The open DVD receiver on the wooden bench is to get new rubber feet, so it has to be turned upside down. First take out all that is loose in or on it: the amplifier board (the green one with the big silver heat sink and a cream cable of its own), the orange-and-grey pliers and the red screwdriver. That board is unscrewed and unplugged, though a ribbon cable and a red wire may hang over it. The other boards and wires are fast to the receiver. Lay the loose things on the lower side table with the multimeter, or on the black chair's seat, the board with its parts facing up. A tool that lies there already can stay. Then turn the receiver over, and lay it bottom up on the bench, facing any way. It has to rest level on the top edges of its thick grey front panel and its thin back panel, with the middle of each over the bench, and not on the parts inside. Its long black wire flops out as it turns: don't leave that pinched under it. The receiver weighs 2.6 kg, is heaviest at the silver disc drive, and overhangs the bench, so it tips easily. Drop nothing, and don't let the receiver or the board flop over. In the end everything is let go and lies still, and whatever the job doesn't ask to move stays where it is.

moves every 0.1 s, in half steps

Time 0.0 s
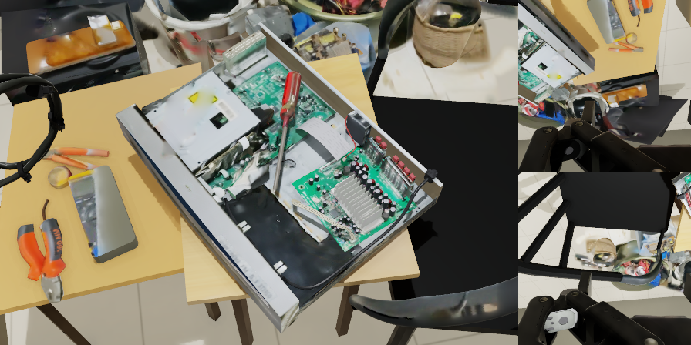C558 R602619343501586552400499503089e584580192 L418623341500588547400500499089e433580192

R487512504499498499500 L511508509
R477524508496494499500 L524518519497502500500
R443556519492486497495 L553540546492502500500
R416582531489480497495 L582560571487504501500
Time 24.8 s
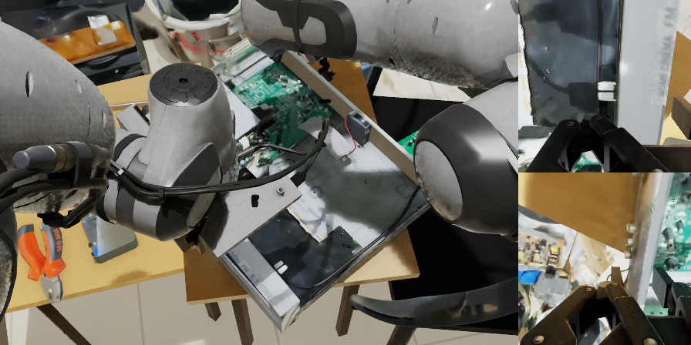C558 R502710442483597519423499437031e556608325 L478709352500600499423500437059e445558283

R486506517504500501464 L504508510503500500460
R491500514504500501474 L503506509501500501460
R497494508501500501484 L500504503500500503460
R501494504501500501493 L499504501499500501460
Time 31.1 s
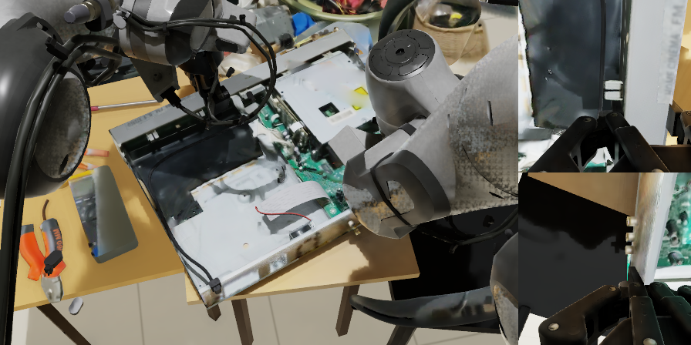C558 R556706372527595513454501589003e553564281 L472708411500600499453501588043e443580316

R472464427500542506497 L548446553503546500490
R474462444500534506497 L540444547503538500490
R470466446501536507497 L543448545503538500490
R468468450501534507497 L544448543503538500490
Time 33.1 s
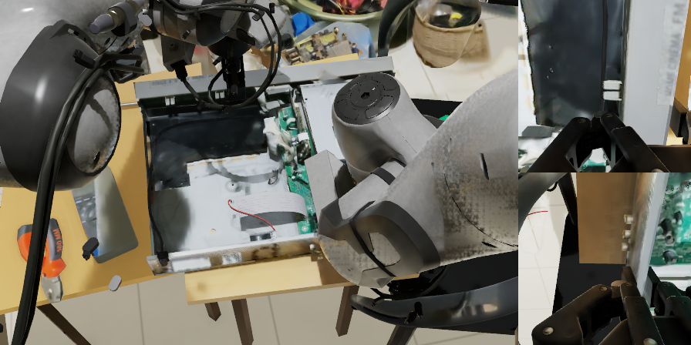C558 R546710355526596506485498599020e553562275 L482711420499600499485500599055e445590322

R511500503496504499524 L513500510500502497518
R514500500496504499515 L510492507500502497509
R514502497496502499505 L506488503
R511502495 L503488497
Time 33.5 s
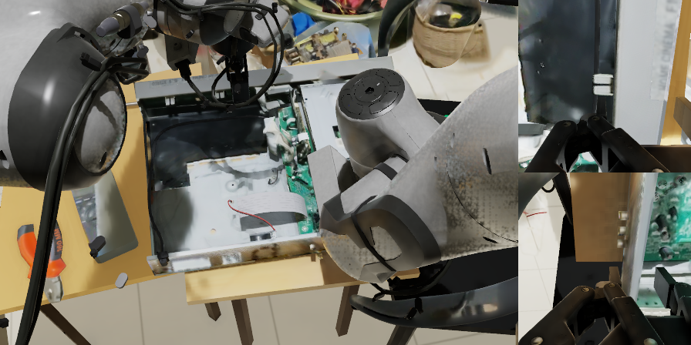C558 R547710356526596505487498599040e553562275 L484711422500600500486500599068e446591323

R509502495 L500490494
R504502496 L500494492
L499494490
L497494491
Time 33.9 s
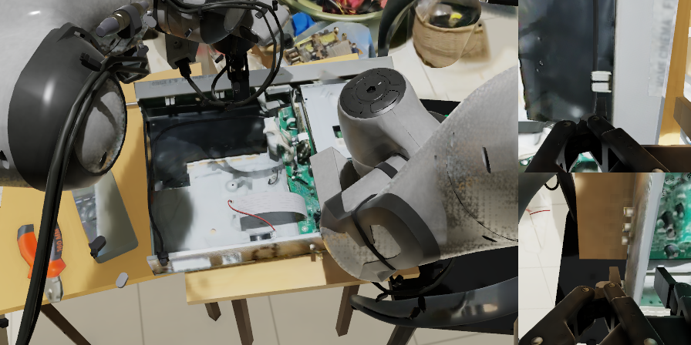C558 R548710355527596504486500599040e553562276 L484711423500600500486500599068e446591323

L497494491
L495494491
L495496491
L495496491
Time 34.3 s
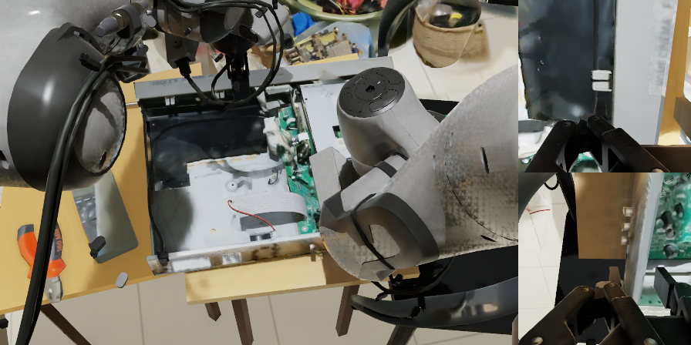C558 R548710355527596504486500599040e553562276 L484710422501600500486500599068e446591323

L495498491
L496498493
L497500494
L497502494
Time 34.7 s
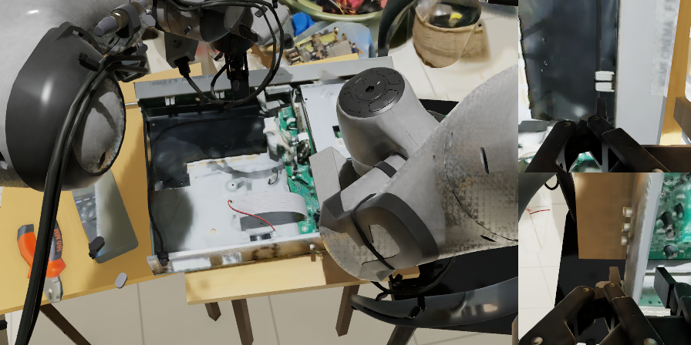C558 R548710355527596504486500599040e553562276 L484710422500600499486501599068e446591323

L497502497
hold
hold
hold
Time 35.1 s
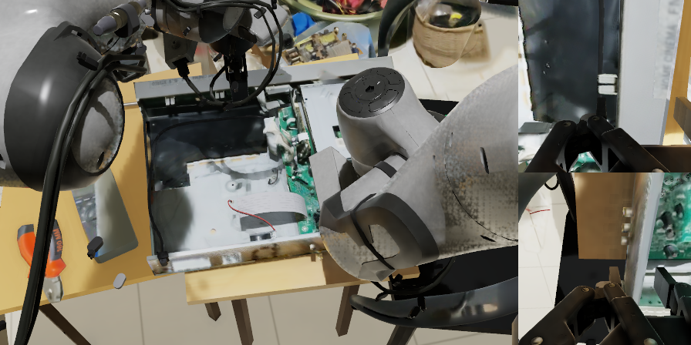C558 R548710355527596504486500599040e553562275 L483710421500600499486501599068e445590322

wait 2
R500486500 L501486501
R500472500 L501472501
R500436500 L500436500
R500400500 L499404496
R502388517508488517505 L475396477489488486500
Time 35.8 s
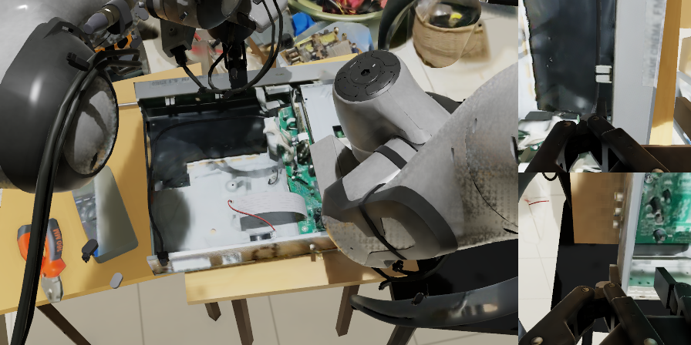C558 R549702358530595506484499599040e558560274 L484702422501600499485501599068e444587320

R502392531515478533505 L451400461479478473500
R512424544519468551509 L420434443471466461500
R513454546520460561505 L402466436464460454500
R509480547521452565509 L400490430461456451500
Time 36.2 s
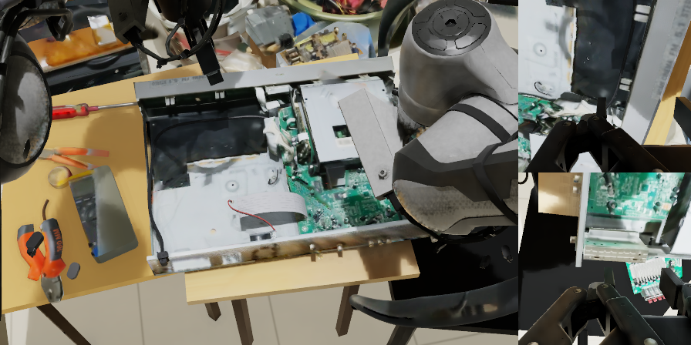C558 R554690370510598519471485594051e581554273 L472690414522597487470520593068e434580316

R502494526517462547506 L435502449472470466500
R494500528519462546500 L442502451474470464500
R477504517513472534500 L477498467482480476500
R481504535518464541506 L464494460477474470495
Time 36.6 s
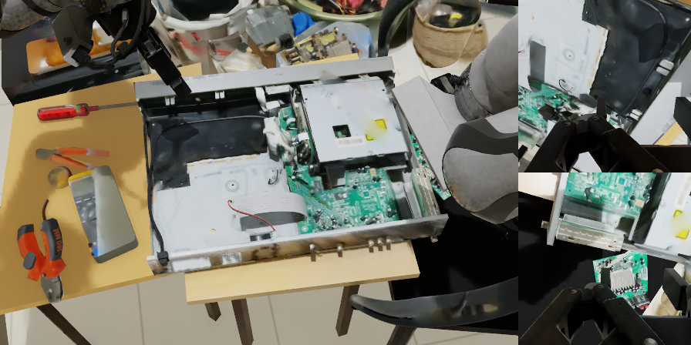C558 R558688377488595528459470586056e594555276 L462691407542588479461538584068e424579314

R486502549522458549505 L444490451472466463495
R493502565524450560509 L422490442466460455494
R491502575524446568505 L404492437463456450500
R486502583528444576511 L404496440461454448500
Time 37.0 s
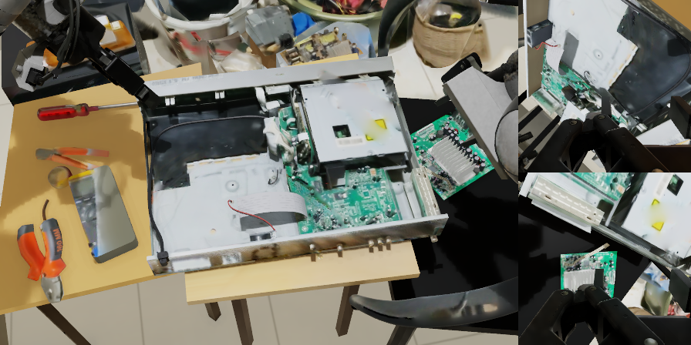C558 R563687386470590533448456574066e613561280 L453689399562574476457558569061e416579312

R473502584528444581506 L411502445461454448500
R457508580527442588509 L427520456461454448500
R443512577525442592500 L438536465460454447500
R429526571525440598506 L455558477459454445500
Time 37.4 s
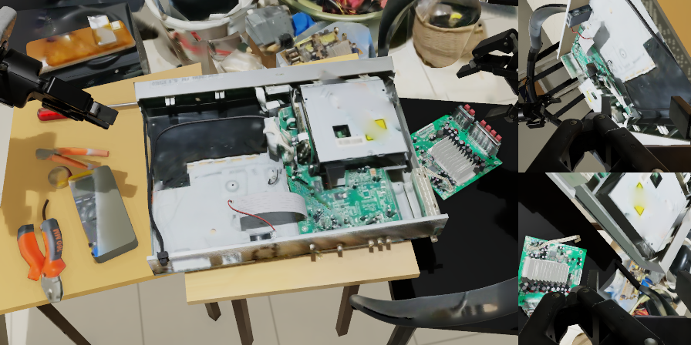C558 R572686398441575529442436550076e646588282 L438689389587546484464583543061e401583310

R424538568528440601500 L468576484457454447500
R420560558529438602505 L486598497456454445500
R414582549529440605500 L498614507454454447500
R403610535526442605500e477838589 L508616514457458450500
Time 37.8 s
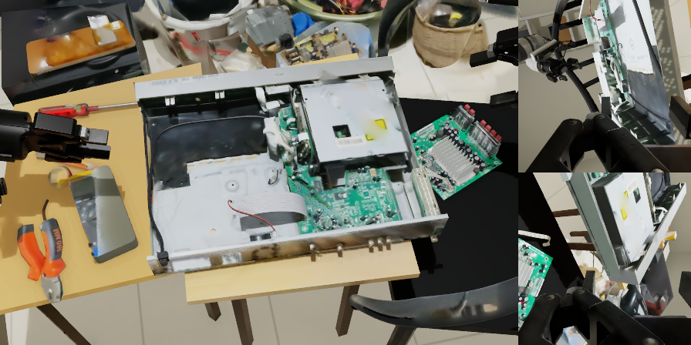C558 R575689405415551514453415523082e659622286 L436701386598519501481597518061e389596312

R389632523523444602500e430788617 L511614517461464454500
R387642518521450588500 L505590520470474465500
R408638519518456568500 L498568521476482473500
R439602520515468544500 L492540524485490484500
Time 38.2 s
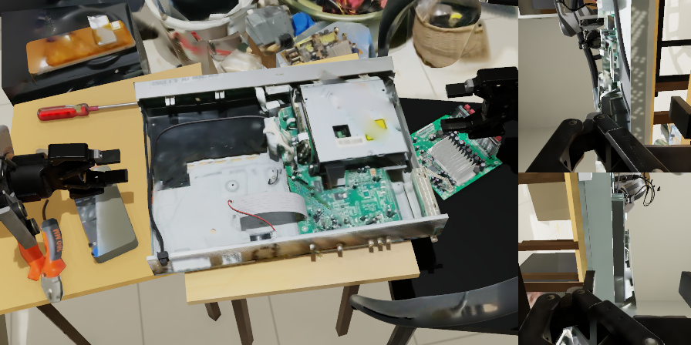C558 R564705404401508494491400504082e652652298 L439713386599502514497600504061e383610314

R464572521512476524500 L490522521489496491500
R500500500500500500500 L500500500500500500500
R500500500500500500500 L500500500500500500500
R493504496
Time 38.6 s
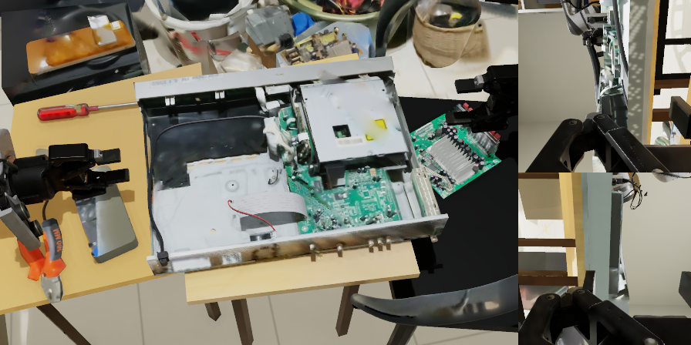C558 R568703407400503494497400500082e649652302 L439714387599500515499600504061e382612314

R486510491497498494500 L499504499
R478516488496496493500 L497506497
R471518487496494493500e496504504 L497506497
R469520485494494494500e496504504 L499506496
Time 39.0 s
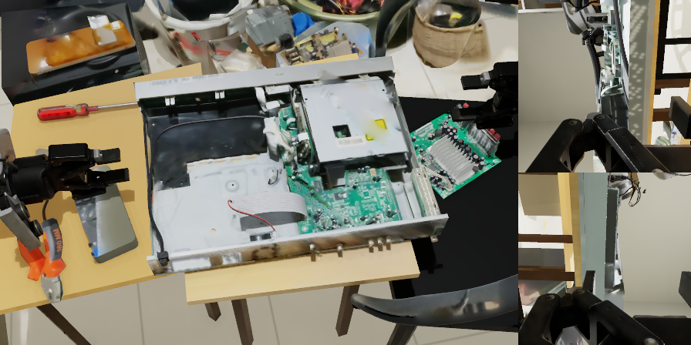C558 R569702407400503495497400499082e649651302 L439713387599500515499600504061e382612314

R469520485494494494500 L499506496
R473524487495494491500 L500506497
R482524493495496491500 L499506499
R489520500496500493500 L499506499
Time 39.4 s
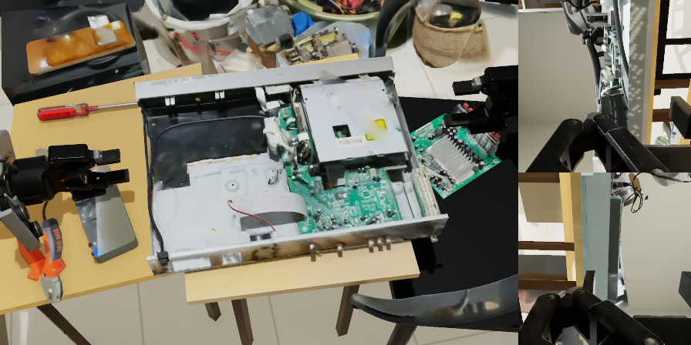C558 R566703405400504492496400500082e649651302 L439714387599500516500600504061e382612314

R496514504496502496500 L499506499
R500508503 L499506499
R503504503 L500506500
L500506500
